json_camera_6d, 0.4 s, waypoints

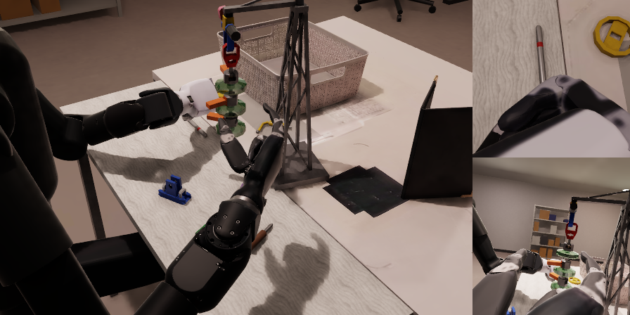R 11 -70 844, -45 -76 47, 89 -37 27, 71, tips 6 78 173, 7 165 178, -12 101 122, -23 102 121, -37 101 123. L -91 -106 1258, -17 38 91, 89 -33 30, 30, tips 29 108 163, 31 161 168, 30 111 106, 50 114 101, 65 118 97. Camera 683, -1 -82 -58
{"right": {"position": [0.011, -0.070, 0.844], "rotation": [0.029, -0.541, -0.841, 0.890, -0.369, 0.268], "gripper": 0.071, "thumb": [0.006, 0.078, 0.173], "index": [0.007, 0.165, 0.178], "middle": [-0.012, 0.101, 0.122], "ring": [-0.023, 0.102, 0.121], "little": [-0.037, 0.101, 0.123]}, "left": {"position": [-0.091, -0.106, 1.258], "rotation": [-0.416, -0.863, 0.287, 0.894, -0.330, 0.304], "gripper": 0.030, "thumb": [0.029, 0.108, 0.163], "index": [0.031, 0.161, 0.168], "middle": [0.030, 0.111, 0.106], "ring": [0.050, 0.114, 0.101], "little": [0.065, 0.118, 0.097]}}

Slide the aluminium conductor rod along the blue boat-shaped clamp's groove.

{"right": {"position": [0.011, -0.070, 0.844], "rotation": [0.028, -0.542, -0.840, 0.890, -0.369, 0.268], "gripper": 0.078, "thumb": [0.006, 0.078, 0.173], "index": [0.007, 0.165, 0.178], "middle": [-0.012, 0.101, 0.122], "ring": [-0.023, 0.102, 0.121], "little": [-0.037, 0.101, 0.123]}, "left": {"position": [-0.085, -0.085, 1.246], "rotation": [-0.414, -0.886, 0.207, 0.855, -0.301, 0.423], "gripper": 0.029, "thumb": [0.029, 0.108, 0.163], "index": [0.031, 0.161, 0.168], "middle": [0.030, 0.111, 0.106], "ring": [0.050, 0.114, 0.101], "little": [0.065, 0.118, 0.097]}}
